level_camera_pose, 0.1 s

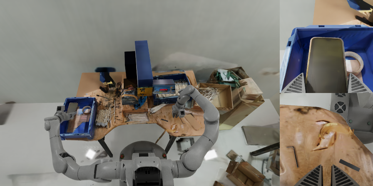R 318 1324 640, -3 100 -5, -99 -4 -12, 16. L -636 1284 664, 0 77 64, 100 0 0, 80. Camera 1445, 0 83 56, 100 0 0
R579831410497600495401496488016 L341821416500577564600500500080

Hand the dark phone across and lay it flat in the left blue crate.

R583834411498600497402497481015 L338827417499577564600499503075
